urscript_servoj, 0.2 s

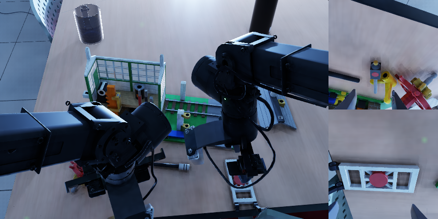R joints 31 116 95 -75 6 -59, 320 -138 66, -5 -16 -99, 100 0 -6, 72. L joints -45 100 68 -44 -23 120, 296 103 60, 39 12 -91, -32 95 -2, 36. Camera -55 22 601, 70 -2 -72, -3 -100 0
servoj([0.5343, 2.0231, 1.6629, -1.3070, 0.1124, -1.0233]) # right
rq_move(45) # right
servoj([-0.7940, 1.7414, 1.1829, -0.7736, -0.4009, 2.0862]) # left
rq_move(150) # left

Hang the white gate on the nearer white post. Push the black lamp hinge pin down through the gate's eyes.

servoj([0.5438, 2.0131, 1.6440, -1.2893, 0.1278, -1.0275]) # right
rq_move(44) # right
servoj([-0.7948, 1.7414, 1.1834, -0.7749, -0.4016, 2.0863]) # left
rq_move(148) # left
